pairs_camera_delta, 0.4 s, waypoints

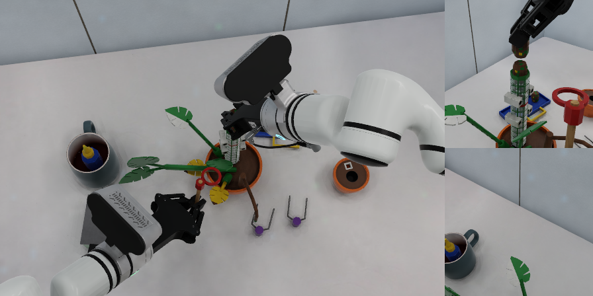R 18 -55 851, -40 -10 91, 71 -66 24, 19. L -39 86 892, 57 -35 74, 73 64 -25, 5. Camera 1030, 0 -35 -94

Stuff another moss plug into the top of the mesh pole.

R: position x=-3 y=+3 z=-1 rotation rx=+0.0 ry=-0.9 rz=-0.8 grip=-19 | L: rotation rx=+0.0 ry=-0.1 rz=-0.1 grip=-5
